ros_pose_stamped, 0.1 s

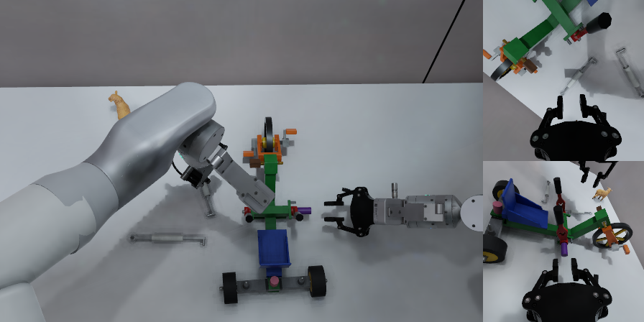R 488 -87 70, 16 89 -42, 92 3 40, 21. L 543 140 128, 21 -7 -98, -79 58 -21, 27. Camera 110 81 1052, 44 0 -90, 1 -100 0
right_pose: {position: {x: 0.4877, y: -0.0868, z: 0.0702}, orientation: {x: -0.506, y: -0.673, z: -0.480, w: 0.245}}
right_gripper: {position: 0.0210}
left_pose: {position: {x: 0.5430, y: 0.1399, z: 0.1279}, orientation: {x: -0.451, y: 0.886, z: -0.080, w: 0.077}}
left_gripper: {position: 0.0271}

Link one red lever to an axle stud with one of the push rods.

right_pose: {position: {x: 0.4878, y: -0.0865, z: 0.0702}, orientation: {x: -0.507, y: -0.673, z: -0.480, w: 0.245}}
right_gripper: {position: 0.0211}
left_pose: {position: {x: 0.5520, y: 0.1450, z: 0.1117}, orientation: {x: -0.382, y: 0.919, z: -0.059, w: 0.074}}
left_gripper: {position: 0.0274}
